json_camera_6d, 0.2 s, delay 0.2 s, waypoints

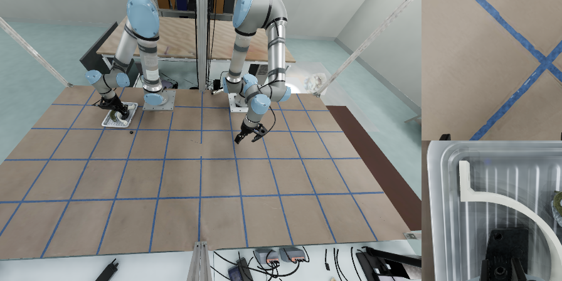R -672 -209 961, -6 50 87, -100 -6 -4, 21. L 198 -9 796, -6 50 86, -71 59 -39, 88. Camera 805, 6 -50 -86
{"right": {"position": [-0.672, -0.209, 0.961], "rotation": [-0.031, 0.866, -0.498, -0.998, -0.056, -0.035], "gripper": 0.021}, "left": {"position": [0.198, -0.009, 0.796], "rotation": [0.700, 0.636, -0.326, -0.712, 0.586, -0.387], "gripper": 0.088}}

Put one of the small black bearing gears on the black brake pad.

{"right": {"position": [-0.673, -0.206, 0.966], "rotation": [-0.035, 0.866, -0.498, -0.998, -0.060, -0.033], "gripper": 0.035}, "left": {"position": [0.198, -0.009, 0.796], "rotation": [0.699, 0.637, -0.325, -0.713, 0.585, -0.386], "gripper": 0.088}}
